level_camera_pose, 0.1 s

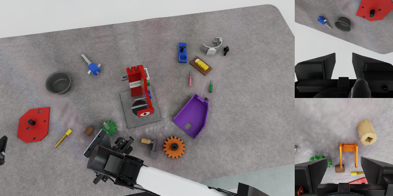R -130 683 76, -39 87 30, -64 -2 -77, 62. L -382 499 86, 2 60 80, -91 35 -24, 30. Camera 748, 0 92 39, 100 0 0
R468671269461587530436498423062 L404625272502560580409535476030

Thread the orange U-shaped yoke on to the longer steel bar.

R463674269461587531436499423063 L404625271502560580409535476031
